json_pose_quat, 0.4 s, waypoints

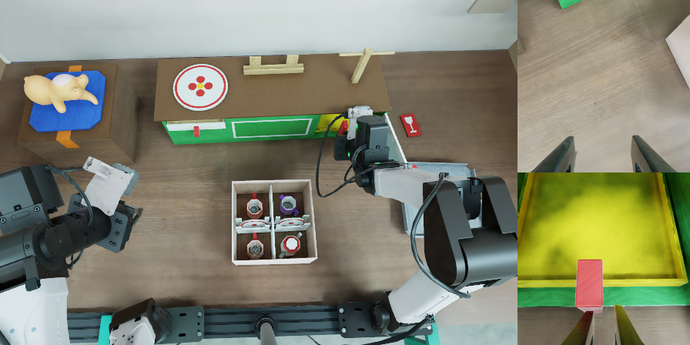R 445 -224 46, 73 -2 -68, -1 -100 2, 9. L 212 262 231, 46 -20 -87, -40 -92 0, 34. Camera 68 28 791, 35 -1 -94, -3 -100 0
{"right": {"position": [0.445, -0.224, 0.046], "rotation": [0.011, 0.917, -0.002, 0.398], "gripper": 0.009}, "left": {"position": [0.212, 0.262, 0.231], "rotation": [0.054, 0.946, -0.198, 0.252], "gripper": 0.034}}

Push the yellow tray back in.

{"right": {"position": [0.456, -0.218, 0.056], "rotation": [-0.002, 0.913, 0.008, 0.408]}, "left": {"rotation": [0.054, 0.945, -0.198, 0.253]}}
